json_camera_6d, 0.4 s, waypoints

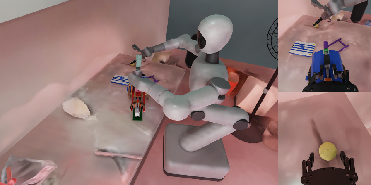R -54 -325 1823, -52 20 83, 65 -53 54, 69. L -2 -135 1300, 3 -19 98, 100 2 -3, 24. Camera 1016, 0 -75 -66
{"right": {"position": [-0.054, -0.325, 1.823], "rotation": [-0.551, -0.822, -0.145, 0.652, -0.532, 0.540], "gripper": 0.069}, "left": {"position": [-0.002, -0.135, 1.300], "rotation": [0.017, -0.981, -0.193, 0.999, 0.023, -0.030], "gripper": 0.024}}

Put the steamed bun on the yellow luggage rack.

{"right": {"position": [-0.069, -0.319, 1.852], "rotation": [-0.554, -0.819, -0.146, 0.652, -0.537, 0.535], "gripper": 0.069}, "left": {"position": [-0.002, -0.135, 1.300], "rotation": [0.017, -0.981, -0.194, 0.999, 0.023, -0.030], "gripper": 0.024}}
